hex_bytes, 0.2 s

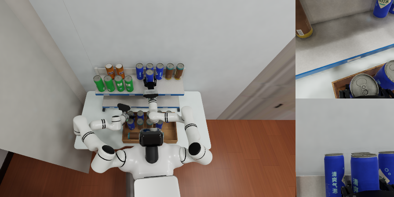R 15 931 733, -8 0 100, 100 1 8, 62. L -146 1188 548, 17 83 53, 95 0 -31, 56. Camera 1319, 0 86 51, 100 0 0

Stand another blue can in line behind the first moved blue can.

7FC8047258008008000028D37F76EE7FB80A801BF3
